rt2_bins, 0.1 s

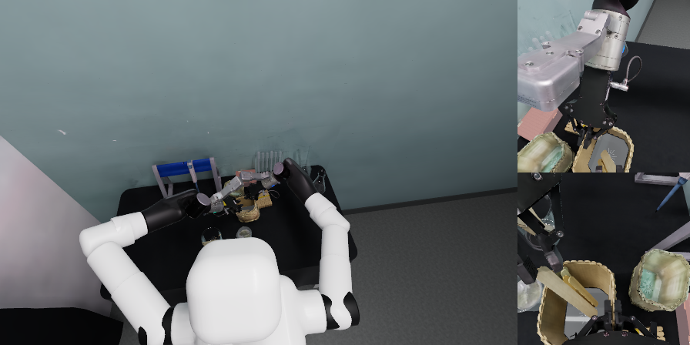R 563 -7 169, 1 69 -73, 99 8 9, 3. L 489 27 228, 42 -57 -71, -87 -47 -14, 16. Camera -111 -24 1213, 62 -4 -79, -8 -100 -1

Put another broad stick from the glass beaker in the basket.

0 128 128 128 128 128 128 255 122 134 128 136 131 119 143
